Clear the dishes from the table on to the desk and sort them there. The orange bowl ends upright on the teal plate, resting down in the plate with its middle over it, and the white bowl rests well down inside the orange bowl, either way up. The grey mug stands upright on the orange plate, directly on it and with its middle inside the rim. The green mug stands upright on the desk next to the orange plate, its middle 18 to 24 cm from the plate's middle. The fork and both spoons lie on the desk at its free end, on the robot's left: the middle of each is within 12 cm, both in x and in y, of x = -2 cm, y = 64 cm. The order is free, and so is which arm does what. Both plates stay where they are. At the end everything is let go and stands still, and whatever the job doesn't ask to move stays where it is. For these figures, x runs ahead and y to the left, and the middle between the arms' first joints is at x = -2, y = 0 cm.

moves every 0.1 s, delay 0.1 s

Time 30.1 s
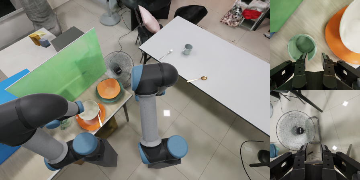C560 R503785442494584553545550426028 L368775349500600500600500507032

R625515555493512486500
R595512538494509489500
R634514540491512487500
R606511529493509490500
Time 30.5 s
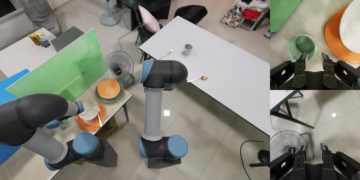C560 R534789456510587548542540419028 L368775349500600500600500507032

R660514532488514486500
R629511522490511489500
R670512516486514487500
R632509508488511490500
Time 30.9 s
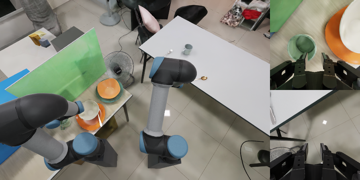C560 R570792463524589538536528411028 L368775349500600500600500507032

R662510498485513489500
R623507494488509492500
R644507484486511491500
R608505485489508494500
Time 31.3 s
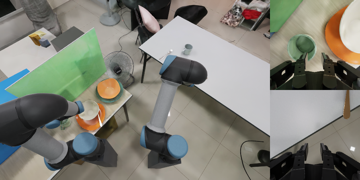C560 R601794462533590527530517406028 L368775349500600500600500507032

R619505477488509494500
R614504473488509495500
R598503474489507496500
R570502480492505497500
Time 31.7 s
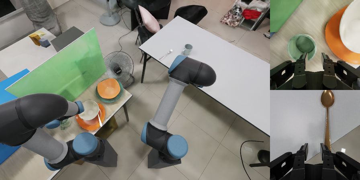C560 R629795457539591516524506403028 L368775349500600500600500507032

R543501487495503498500
R523501492497502499500
R511501496
R505501498
